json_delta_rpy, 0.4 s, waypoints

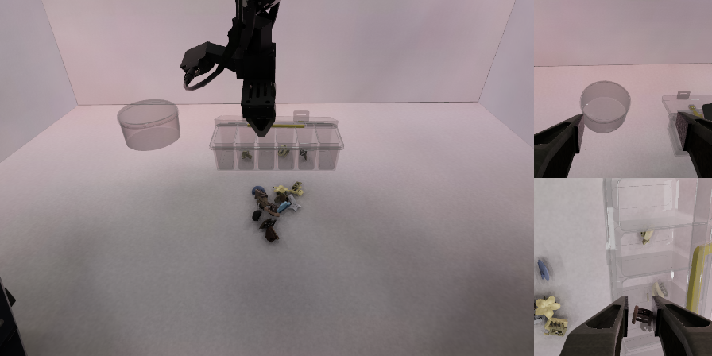R 388 26 99, 28 1 -96, 96 -1 28, 16. L 270 268 335, 90 -12 -42, -9 -99 10, 69. Camera -101 11 337, 81 1 -59, 1 -100 -1

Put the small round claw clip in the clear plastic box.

{"right": {"position": {"x": 30.3, "y": -6.5, "z": -44.2}, "rotation": {"roll": -1.0, "pitch": -2.1, "yaw": 0.5}, "grip": 0.13}, "left": {"position": {"x": 0.0, "y": 0.1, "z": -0.1}, "rotation": {"roll": 0.1, "pitch": 0.0, "yaw": 0.0}}}
